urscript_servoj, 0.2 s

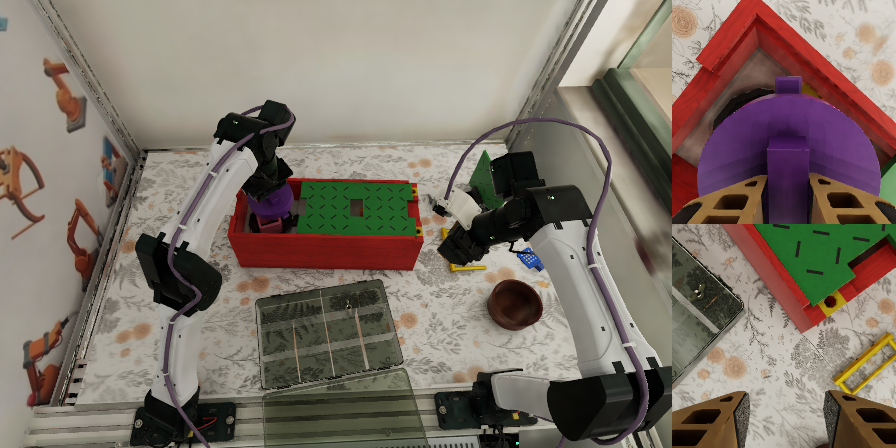R joints 4 75 81 -75 -21 -42, 265 -226 236, 30 37 -88, 77 -64 -1, 39. L joints -26 127 137 -86 -12 -60, 435 135 196, 30 7 -95, 58 -80 12, 18. Camera -102 16 879, 54 -3 -84, -5 -100 1
servoj([0.0771, 1.3065, 1.4093, -1.3108, -0.3626, -0.7272]) # right
rq_move(149) # right
servoj([-0.4473, 2.2094, 2.3985, -1.5093, -0.2130, -1.0439]) # left
rq_move(206) # left

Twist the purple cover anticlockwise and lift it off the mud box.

rq_move(146) # right
servoj([-0.4565, 2.2739, 2.5198, -1.6167, -0.2607, -1.0611]) # left
rq_move(255) # left
